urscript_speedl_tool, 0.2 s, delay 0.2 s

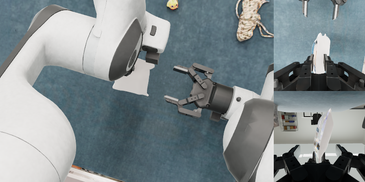R 94 872 241, -95 0 32, -32 0 -95, 76. L -14 795 276, 6 100 -6, -25 -4 -97, 21. Camera 1022, 0 97 24, 100 0 0

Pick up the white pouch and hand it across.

speedl(in_tool([0.000, 0.000, 0.000, 0.00, 0.00, 0.00]), a=5) # right
rq_move(27) # right
speedl(in_tool([0.029, -0.002, 0.004, 0.10, -0.09, 0.15]), a=5) # left
rq_move(254) # left
